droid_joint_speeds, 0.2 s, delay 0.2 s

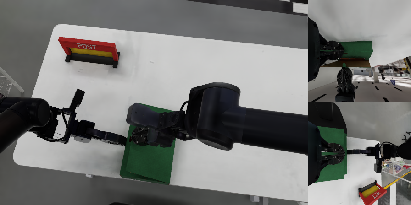R joints -70 -24 100 -102 -58 41 5, 340 106 125, 3 56 -83, 100 -5 1, 0. L joints -39 44 -68 -56 83 52 -52, 334 159 56, -4 -90 -42, -2 -42 91, 0. Camera 141 28 926, 37 4 -93, 12 -99 0

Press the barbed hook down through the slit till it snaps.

[0.02, 0.10, 0.01, 0.11, 0.01, 0.04, 0.01, 1.00, 0.00, 0.00, 0.00, 0.00, 0.00, 0.00, 0.00, 1.00]
